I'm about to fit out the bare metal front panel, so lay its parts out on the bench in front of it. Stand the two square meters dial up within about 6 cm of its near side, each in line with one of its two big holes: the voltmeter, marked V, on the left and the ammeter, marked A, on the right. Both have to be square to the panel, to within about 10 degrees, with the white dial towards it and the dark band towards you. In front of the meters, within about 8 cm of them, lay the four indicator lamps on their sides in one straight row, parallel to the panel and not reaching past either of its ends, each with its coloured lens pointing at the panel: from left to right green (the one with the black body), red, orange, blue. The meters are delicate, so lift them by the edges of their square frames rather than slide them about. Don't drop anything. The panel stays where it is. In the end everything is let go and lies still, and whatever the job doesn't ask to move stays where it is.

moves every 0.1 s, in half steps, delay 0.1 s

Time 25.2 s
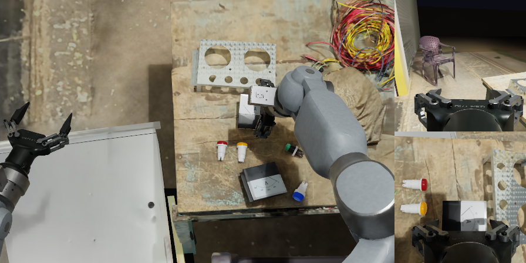C570 R540800371478594525507476597101e569677280 L423757360529524593596499471102e382752203

hold
R499486494
R498472492
R500456478496496500500
R504450461490492498500
R511454424477484493500
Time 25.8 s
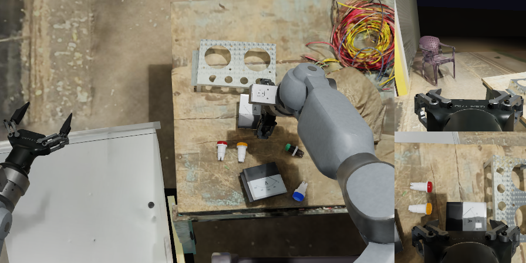C570 R540794368478595523506478597101e571673278 L423757360529524593596499471102e382752203

R515460391464476490500
R517472377459472488500e507478492
R520484373457470485500e503492496
R509500387464474488500
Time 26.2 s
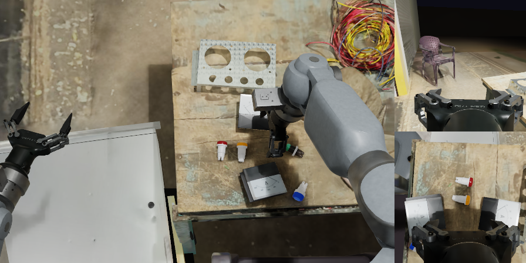C570 R544786345485599494487504599101e573666276 L423757360529524593596499471102e382752203

R507508402470478488500
R505518436481486492500
R499524465491492495500
R501518484
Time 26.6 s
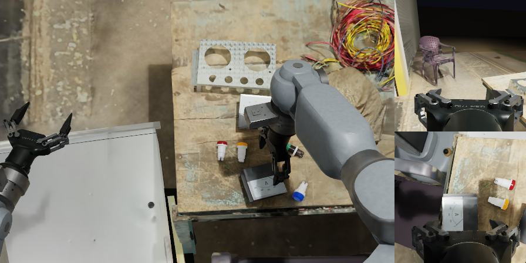C570 R545787329493597476476522594101e572665277 L423757360529524593596499471102e382752203

R500510491
R499504498
hold
hold
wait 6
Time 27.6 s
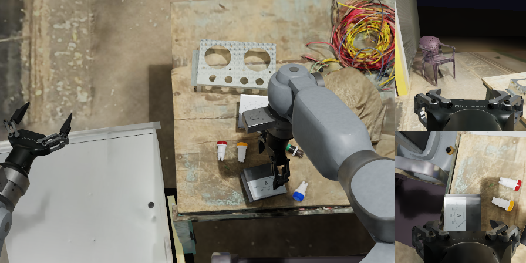C570 R545790327495596474475524594101e571667278 L423757360529524593596499471102e382752203

R499514494
R499528489
R500546482
R498552481
R499542483
